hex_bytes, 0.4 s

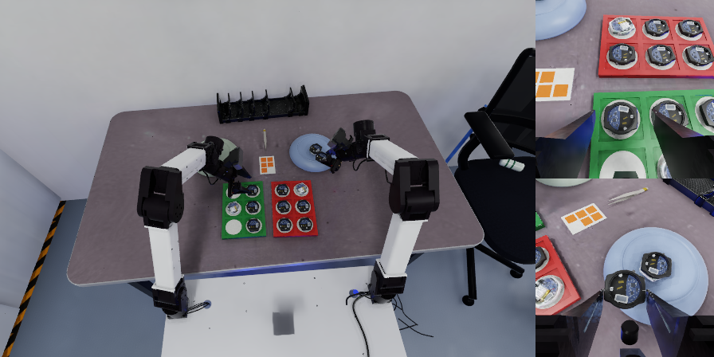R 201 834 646, -58 72 38, 54 0 84, 46. L -83 858 548, 70 72 0, 3 -3 -100, 61. Camera 919, -1 83 55, 100 1 0

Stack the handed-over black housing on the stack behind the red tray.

79B9277C577781089C9F27BF8088478158007EC4CE
